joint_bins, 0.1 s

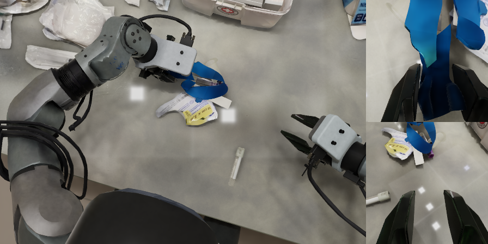R joints -40 -91 52 -6 59 -11 49, 249 -155 111, 24 77 -59, 95 -30 0, 28. L joints -59 48 -46 8 -7 31 -69, 296 82 27, -1 -50 -87, -100 2 -1, 33. Camera 155 4 714, 7 5 -100, 31 -95 -2

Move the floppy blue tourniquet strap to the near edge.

128 128 128 128 128 128 128 87 123 132 131 121 125 135 123 0
